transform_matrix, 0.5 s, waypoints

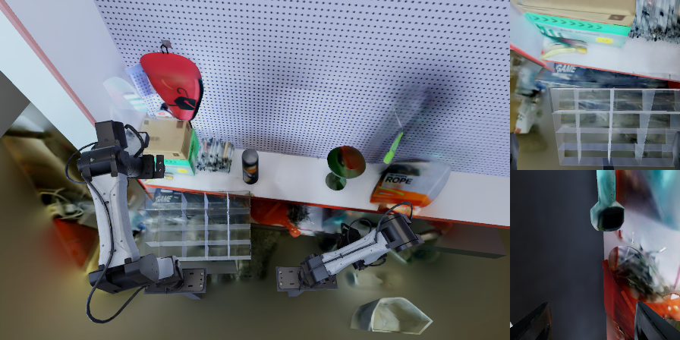R 211 -436 218, 86 4 -52, -52 13 -85, 54. L 272 280 651, 49 2 -87, 2 -100 -1, 98. Camera -155 -42 1314, 53 -1 -85, -2 -100 0
right matrix: -0.030 -0.517 0.855 0.211 -0.991 0.127 0.042 -0.436 -0.130 -0.846 -0.516 0.218; gripper: 0.054
left matrix: 0.873 0.020 0.488 0.272 0.012 -1.000 0.018 0.280 0.488 -0.010 -0.873 0.651; gripper: 0.098

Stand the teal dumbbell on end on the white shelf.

right matrix: 0.139 -0.344 0.929 0.341 -0.984 0.055 0.168 -0.508 -0.109 -0.937 -0.331 0.076
left matrix: 0.873 0.019 0.488 0.272 0.012 -1.000 0.018 0.280 0.488 -0.010 -0.873 0.651
